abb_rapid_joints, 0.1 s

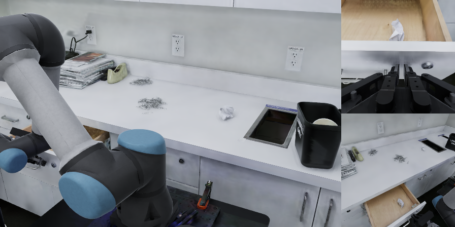R joints -103 -40 112 -171 -133 76, 169 555 -93, 70 -4 -72, -5 -100 0, 10. Camera -629 -366 614, 83 38 -41, 42 -91 0
MoveAbsJ [-103.4,-40.4,111.5,-170.9,-133.2,75.8], vmax, fine, tool0;
g_MoveTo 9.9;

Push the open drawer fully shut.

MoveAbsJ [-105.7,-39.9,111.5,-173.3,-132.8,72.8], vmax, fine, tool0;
g_MoveTo 10.2;
